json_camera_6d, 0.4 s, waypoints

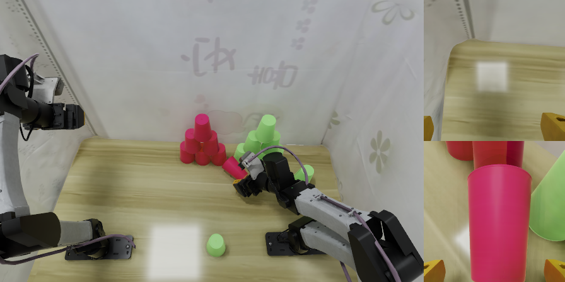R 112 119 889, -54 -8 84, 69 -61 38, 69. L -401 -57 690, -1 6 100, 100 -4 1, 74. Camera 860, 0 -54 -84
{"right": {"position": [0.112, 0.119, 0.889], "rotation": [-0.485, -0.785, -0.385, 0.689, -0.615, 0.385], "gripper": 0.069}, "left": {"position": [-0.401, -0.057, 0.690], "rotation": [-0.040, -0.997, 0.058, 0.999, -0.039, 0.011], "gripper": 0.074}}

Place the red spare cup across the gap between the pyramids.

{"right": {"position": [0.102, 0.120, 0.915], "rotation": [-0.484, -0.798, -0.359, 0.708, -0.598, 0.376], "gripper": 0.065}, "left": {"position": [-0.401, -0.058, 0.690], "rotation": [-0.038, -0.997, 0.061, 0.999, -0.038, 0.009], "gripper": 0.075}}
